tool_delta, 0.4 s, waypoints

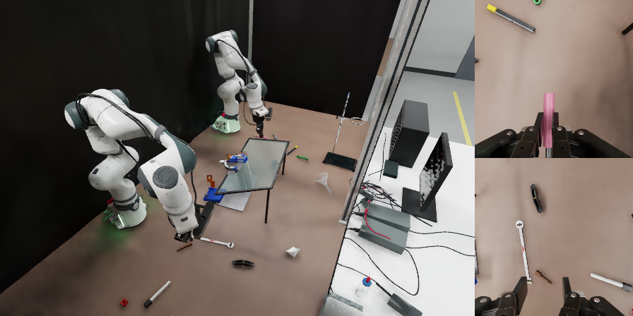R -163 805 629, 8 97 24, -37 25 -89, 45. L 162 952 1542, 20 98 -3, -23 1 -97, 13. Camera 1122, 0 60 80, 100 0 0

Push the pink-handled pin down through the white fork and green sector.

R492429499511501500499 L501527444492503521487
